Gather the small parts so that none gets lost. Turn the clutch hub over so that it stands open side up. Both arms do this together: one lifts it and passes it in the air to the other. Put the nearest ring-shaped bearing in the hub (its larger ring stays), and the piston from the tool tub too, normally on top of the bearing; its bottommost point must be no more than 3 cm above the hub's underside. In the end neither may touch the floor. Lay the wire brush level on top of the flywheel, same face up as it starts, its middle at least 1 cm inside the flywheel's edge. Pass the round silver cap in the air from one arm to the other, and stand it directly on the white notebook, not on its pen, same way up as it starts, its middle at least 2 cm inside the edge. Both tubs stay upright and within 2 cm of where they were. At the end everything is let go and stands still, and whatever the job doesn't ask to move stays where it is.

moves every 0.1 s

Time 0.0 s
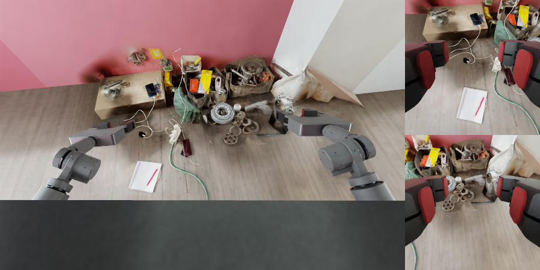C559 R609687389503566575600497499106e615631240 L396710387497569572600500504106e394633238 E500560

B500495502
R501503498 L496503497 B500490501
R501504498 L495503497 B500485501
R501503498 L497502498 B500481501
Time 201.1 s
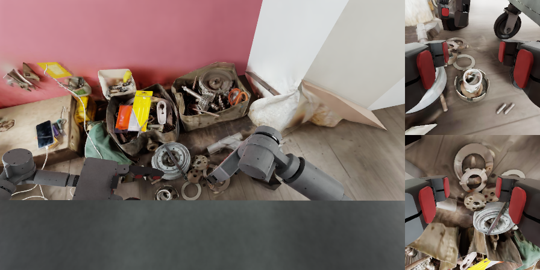C559 R523706330482597517429500429105e592621269 L458698305590543501500501400106e364620243 E500560

hold
hold
hold
hold
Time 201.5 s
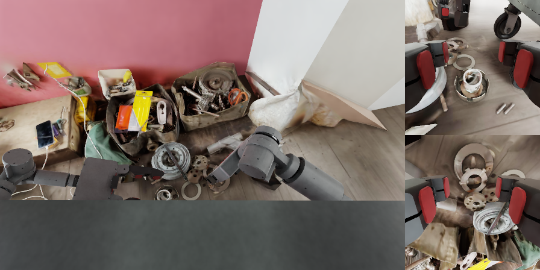C559 R523706330482597517429500429105e592621269 L458698305590543501500501400106e364620243 E500560

hold
hold
hold
hold
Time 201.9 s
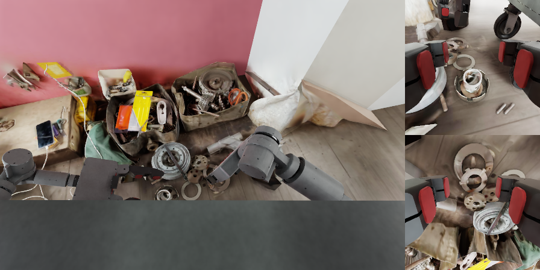C559 R523706330482597517429500429105e592621269 L458698305590543501500501400106e364620243 E500560

done
